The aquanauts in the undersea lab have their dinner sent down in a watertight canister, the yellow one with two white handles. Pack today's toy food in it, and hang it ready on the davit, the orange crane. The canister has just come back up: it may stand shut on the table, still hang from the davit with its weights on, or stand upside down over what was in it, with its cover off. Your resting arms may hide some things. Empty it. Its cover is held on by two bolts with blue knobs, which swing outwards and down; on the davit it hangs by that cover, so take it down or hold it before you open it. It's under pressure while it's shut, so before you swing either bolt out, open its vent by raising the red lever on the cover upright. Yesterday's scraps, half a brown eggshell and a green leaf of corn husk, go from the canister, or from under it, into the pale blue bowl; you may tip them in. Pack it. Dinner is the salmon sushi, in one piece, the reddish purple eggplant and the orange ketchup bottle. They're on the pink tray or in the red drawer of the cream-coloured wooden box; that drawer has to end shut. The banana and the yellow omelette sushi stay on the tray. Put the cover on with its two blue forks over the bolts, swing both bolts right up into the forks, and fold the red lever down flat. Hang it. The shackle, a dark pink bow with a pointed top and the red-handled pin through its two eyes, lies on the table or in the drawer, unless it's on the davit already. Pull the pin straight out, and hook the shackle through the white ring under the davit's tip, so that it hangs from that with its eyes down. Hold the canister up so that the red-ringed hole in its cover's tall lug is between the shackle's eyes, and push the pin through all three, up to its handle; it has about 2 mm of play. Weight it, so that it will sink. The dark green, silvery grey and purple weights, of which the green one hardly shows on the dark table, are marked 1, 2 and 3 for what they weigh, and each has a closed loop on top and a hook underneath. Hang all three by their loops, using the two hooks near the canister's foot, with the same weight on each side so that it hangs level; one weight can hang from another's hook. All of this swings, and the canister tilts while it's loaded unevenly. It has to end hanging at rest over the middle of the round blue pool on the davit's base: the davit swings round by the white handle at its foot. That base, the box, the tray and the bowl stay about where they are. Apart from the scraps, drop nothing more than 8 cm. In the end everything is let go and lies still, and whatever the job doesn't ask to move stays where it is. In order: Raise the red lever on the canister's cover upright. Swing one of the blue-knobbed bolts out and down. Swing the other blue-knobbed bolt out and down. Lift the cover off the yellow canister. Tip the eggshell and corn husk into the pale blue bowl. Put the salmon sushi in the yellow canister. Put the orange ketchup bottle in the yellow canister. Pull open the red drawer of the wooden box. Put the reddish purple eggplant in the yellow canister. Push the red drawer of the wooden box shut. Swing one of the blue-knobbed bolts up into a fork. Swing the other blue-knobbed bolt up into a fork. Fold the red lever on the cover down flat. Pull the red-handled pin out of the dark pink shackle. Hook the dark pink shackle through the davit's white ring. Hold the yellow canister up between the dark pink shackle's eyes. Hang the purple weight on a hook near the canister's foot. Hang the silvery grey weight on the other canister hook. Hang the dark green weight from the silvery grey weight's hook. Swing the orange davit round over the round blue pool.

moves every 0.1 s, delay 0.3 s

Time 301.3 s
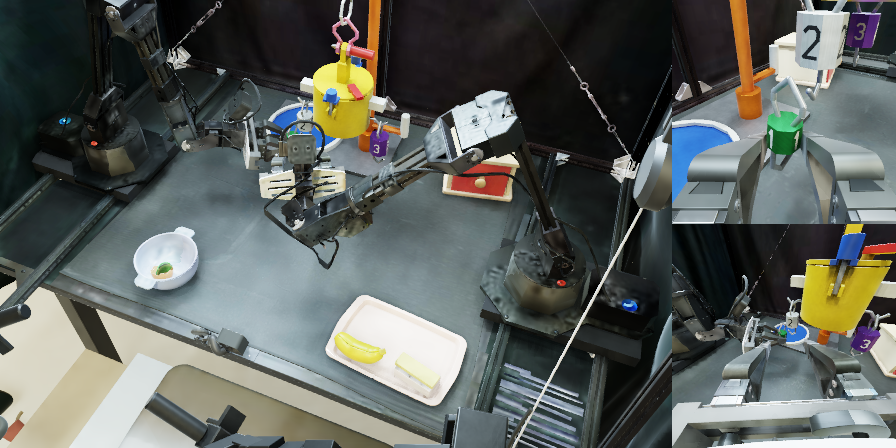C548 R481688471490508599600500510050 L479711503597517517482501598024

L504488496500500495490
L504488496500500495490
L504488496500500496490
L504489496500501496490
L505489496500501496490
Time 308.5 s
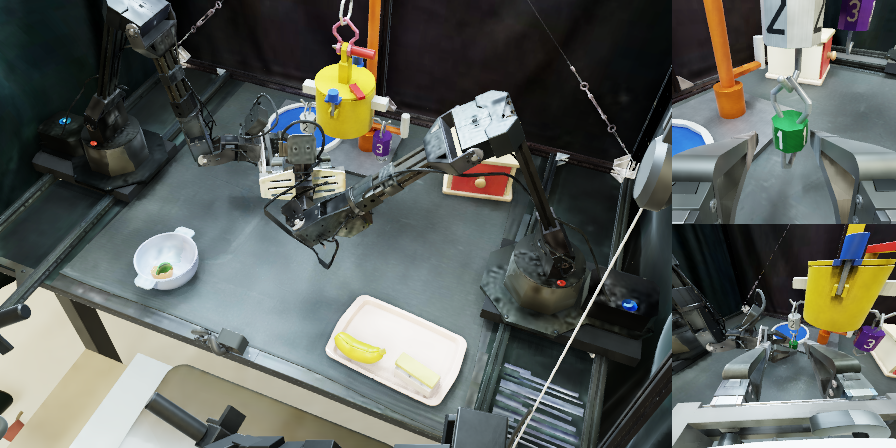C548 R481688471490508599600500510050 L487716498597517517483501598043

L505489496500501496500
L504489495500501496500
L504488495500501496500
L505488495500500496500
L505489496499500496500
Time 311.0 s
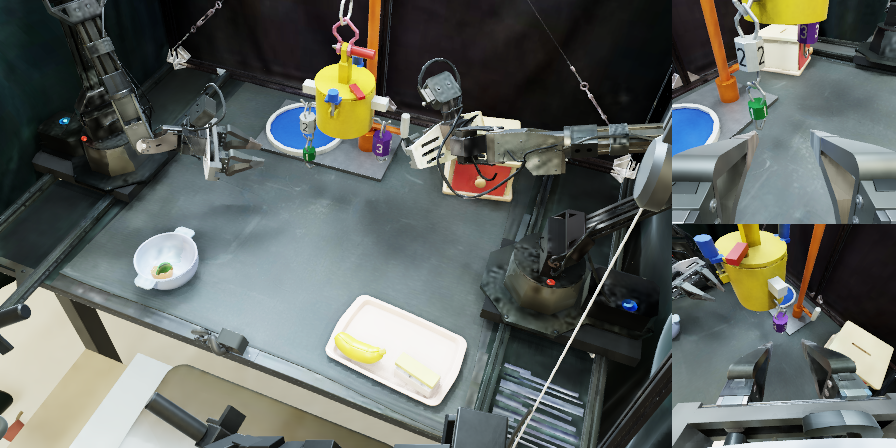C548 R534679467456551574584494554043 L462702483595526517483499599043

R510503525492495502500 L502491495
R510501527491494502500 L503491495
R505499523492495504500 L503491495499500497500
R498505541492490503500 L502491495
R494513560491483499500 L503491495
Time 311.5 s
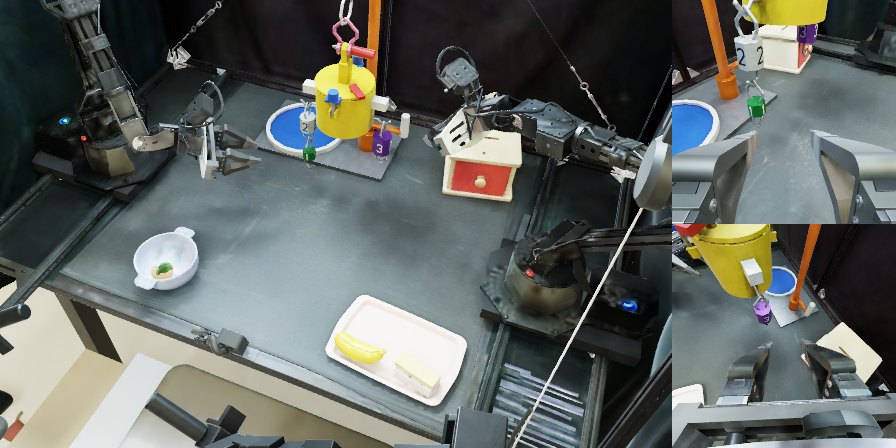C548 R545682476451563561573491568043 L461701482595528517482501598043

R492521576489482498500 L503491495
R488524579490482498500 L503491494499501497500
R483524570493482498500 L502491494
R484523562495484498500 L502491494
R487522544496490499500 L502491494
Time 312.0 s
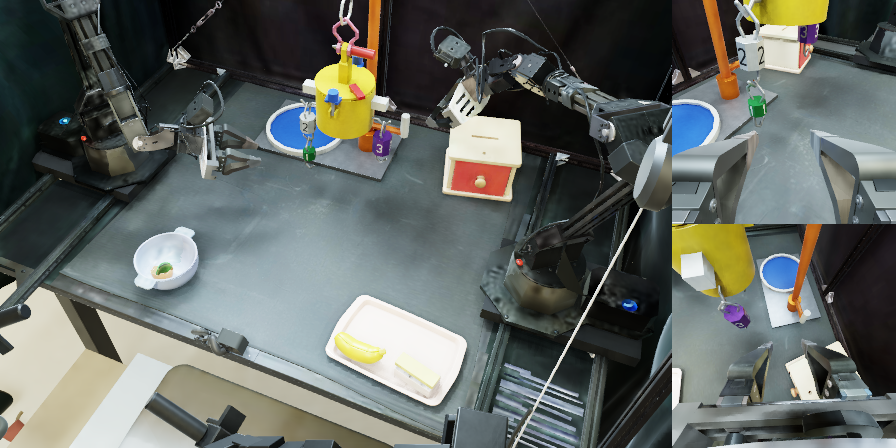C548 R546687497443572540554496584043 L461701482595528517482501598043

R489522528498495500500 L502491494
R490522516 L503491495
R490522511 L503493496
R491514508 L502495497
R492507505 L501496498
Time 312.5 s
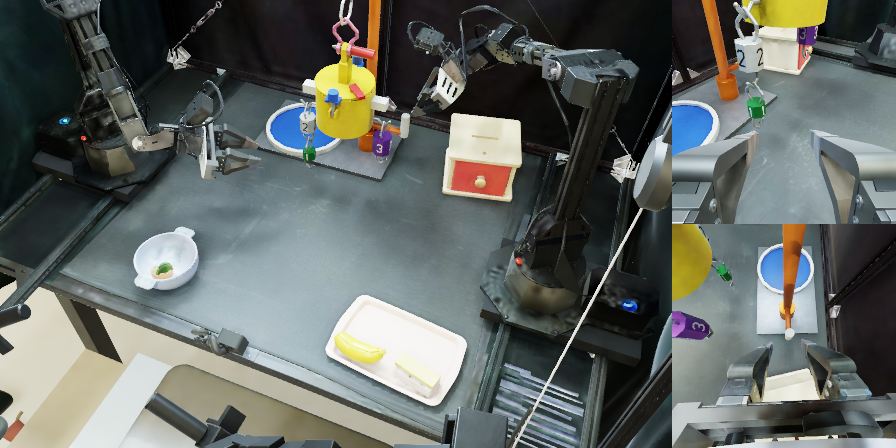C548 R542697515440576524537499593043 L461701482595527517482501598043

R494503503 L501496498
R495502502 L501496498
R495501502 L501496498
R495502501 L501496498
R495502501 L501496498
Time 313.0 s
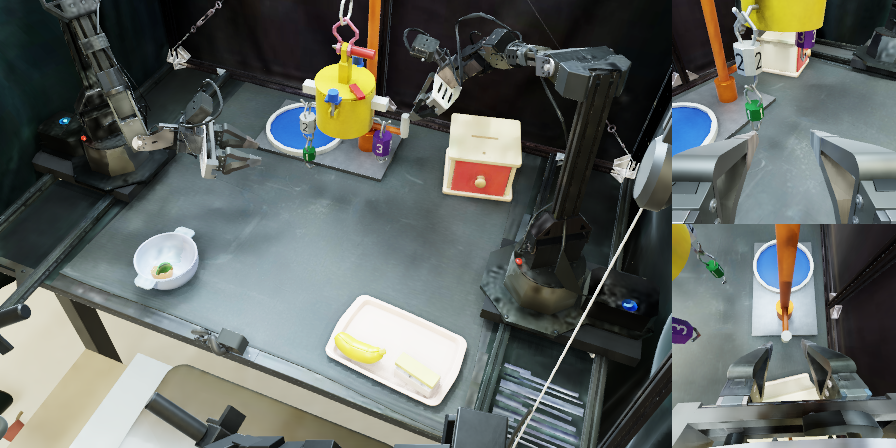C548 R540702518440576524536499593043 L461700482595526517482502598043

R495502501 L501497498
R495502501 L501498498
R495501502
R496501501
R497501502
R497501502
R497502501
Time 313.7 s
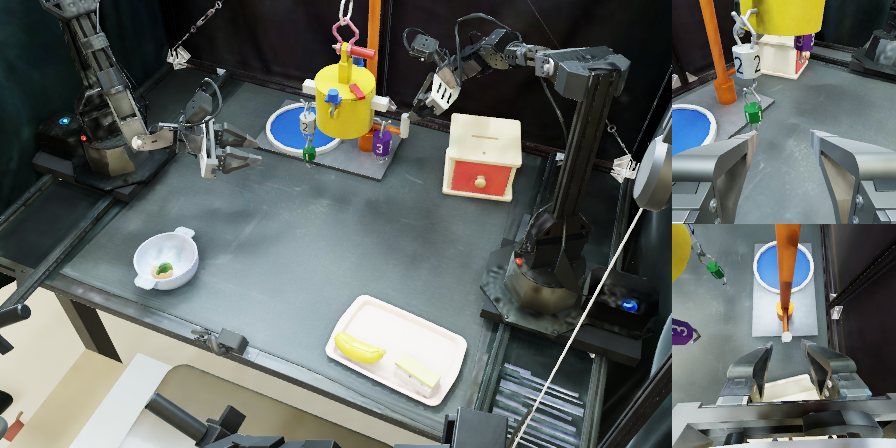C548 R540702518440576524536499593043 L461699481595525516482502598043

R497501501
R497501502
R497502501
R497502501
R497502501
R497500501
R497501501
R494508502
R490515504
R488519505
R487521504
R489519502499503501500
R491517499499505500500
R494515496499507500500
R495512494498508501500
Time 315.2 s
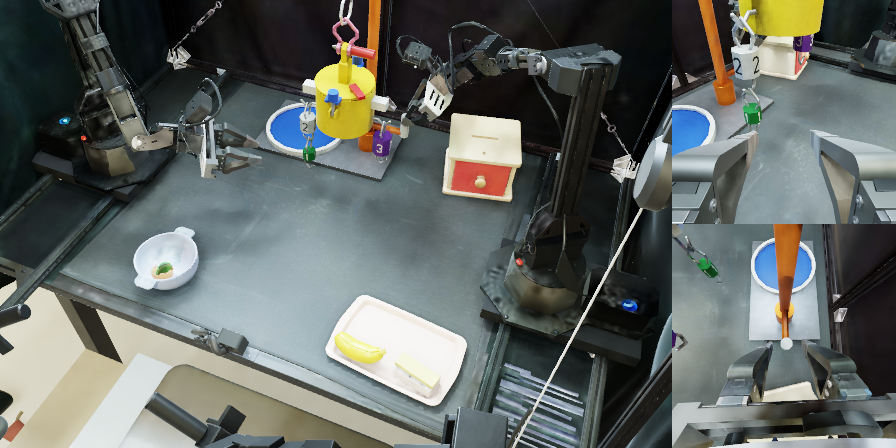C548 R536707520440576525537499593043 L461699481595525516482502598043

R497508496498506501500
R498504497499504501500
R498501498
R498500498
R498498498499502501500
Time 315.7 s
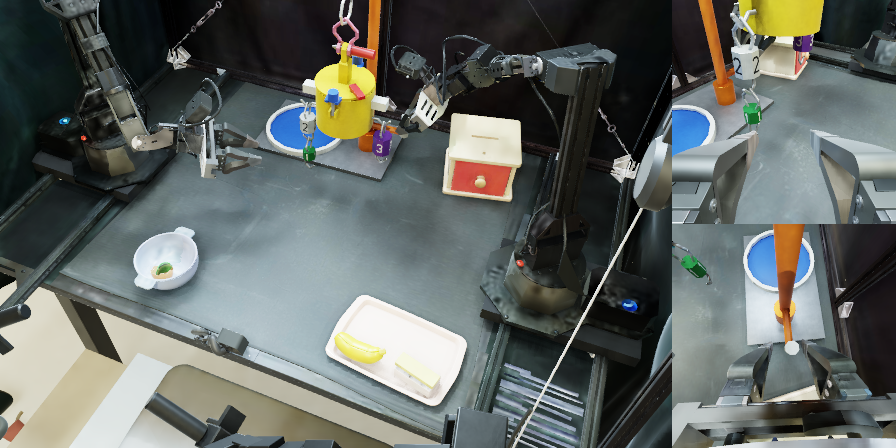C548 R535712519442576529543499590043 L461699481595525516482502598043

R498499498499503501500
R497498498500504501500
R497499496500505501500
R496498495500506501500
R496498495500507501500
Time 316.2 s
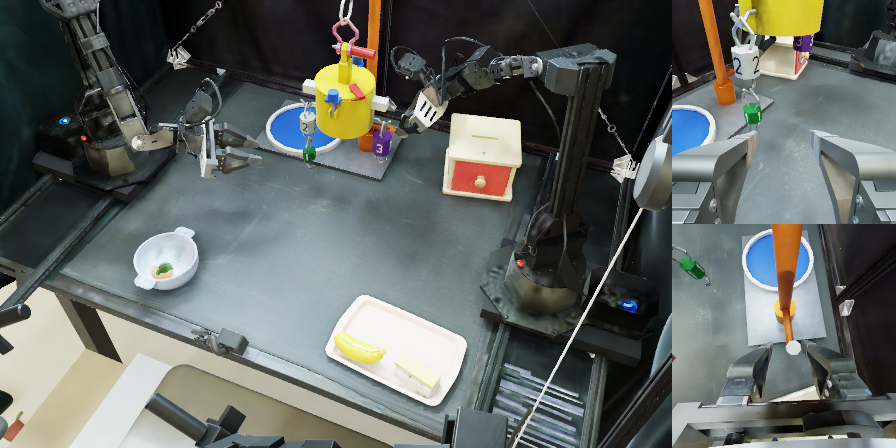C548 R535713519443576530545499589043 L461699481595525516482502598043

R495499495499508501500
R495499494499509501500
R494499492500511501500
R493499490500512500500
R492499490500513500500
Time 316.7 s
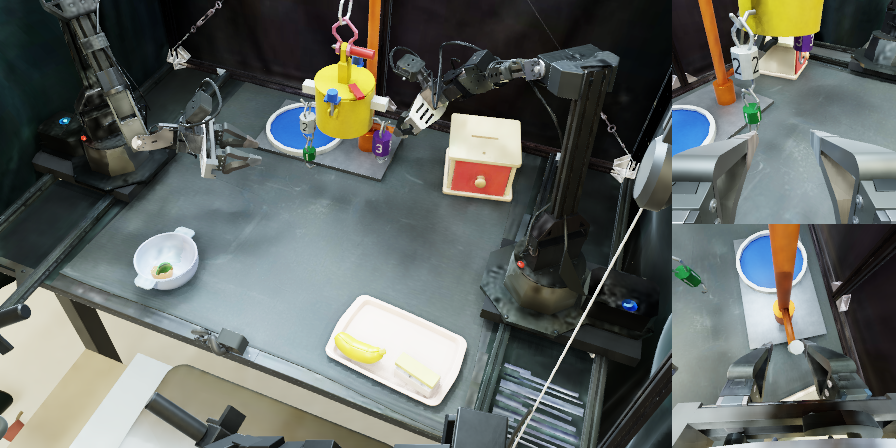C548 R534713518446576535554499584043 L461699481595525516482502598043

R491499490500513500500
R489499489500514500500
R488499489501515500500
R487500489501516499500
R488500491502512498500
